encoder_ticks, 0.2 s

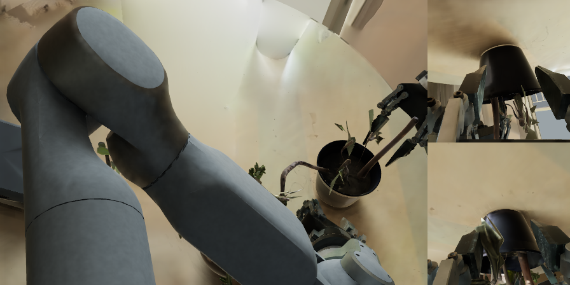R joints 29 51 -87 55 -135 -30 81, 503 -207 61, -33 47 -82, -82 -57 0, 50. L joints 156 84 -84 -119 72 10 77, 393 -101 57, 70 -28 -65, 52 83 20, 51. Camera -7 206 845, 55 -14 -82, -8 -99 12
2376,2629,1053,2670,508,1708,2969,50,3823,3007,1094,693,2867,2160,2922,51

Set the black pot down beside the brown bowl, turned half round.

2374,2627,1049,2695,498,1721,2946,50,3826,3015,1090,729,2857,2152,2900,50
